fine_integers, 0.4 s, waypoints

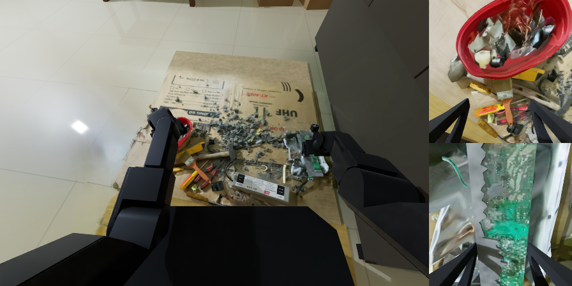R 569 -416 43, 12 -7 -99, -1 -100 7, 63. L 574 209 168, 16 3 -99, 57 -82 7, 77. Base. Camera 220 26 745, 50 1 -86, 0 -100 -1
56927,-41598,4314,30668,-110,1901,6329,57358,20869,16828,29687,9363,2484,7691,0,0,0

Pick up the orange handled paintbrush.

57066,-41643,4414,30645,-131,1930,7540,57364,20859,16833,29676,9364,2475,7668,1,20,0
